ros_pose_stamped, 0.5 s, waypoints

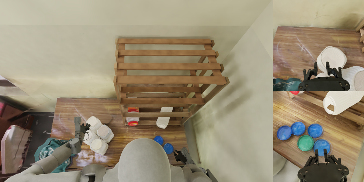R 162 -293 170, 61 42 -67, 57 -82 0, 15. L 363 441 279, 73 11 -67, 13 -99 -1, 24. Camera 43 40 1412, 49 -1 -87, -1 -100 1
right_pose: {position: {x: 0.1620, y: -0.2934, z: 0.1702}, orientation: {x: -0.873, y: -0.271, z: -0.387, w: 0.121}}
right_gripper: {position: 0.0153}
left_pose: {position: {x: 0.3634, y: 0.4413, z: 0.2785}, orientation: {x: -0.912, y: -0.056, z: -0.404, w: 0.033}}
left_gripper: {position: 0.0242}

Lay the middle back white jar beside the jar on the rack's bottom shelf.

right_pose: {position: {x: 0.1613, y: -0.2929, z: 0.1703}, orientation: {x: -0.873, y: -0.270, z: -0.388, w: 0.121}}
left_pose: {position: {x: 0.3691, y: 0.4436, z: 0.2829}, orientation: {x: -0.911, y: -0.063, z: -0.407, w: 0.031}}
left_gripper: {position: 0.0241}
